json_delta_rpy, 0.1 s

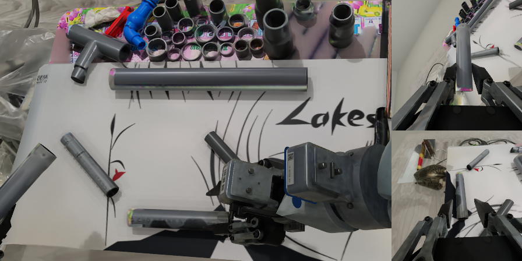R 441 -24 74, 28 72 -64, 93 -36 0, 41. L 506 209 155, 76 -34 -55, -65 -45 -62, 25. Camera 276 -103 705, 40 10 -91, -25 -94 -22

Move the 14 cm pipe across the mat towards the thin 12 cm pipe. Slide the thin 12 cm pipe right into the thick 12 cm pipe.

{"right": {"position": {"x": 7.5, "y": 12.1, "z": -0.3}, "rotation": {"roll": 0.2, "pitch": 0.0, "yaw": -1.6}, "grip": 0.42}, "left": {"grip": 0.00}}
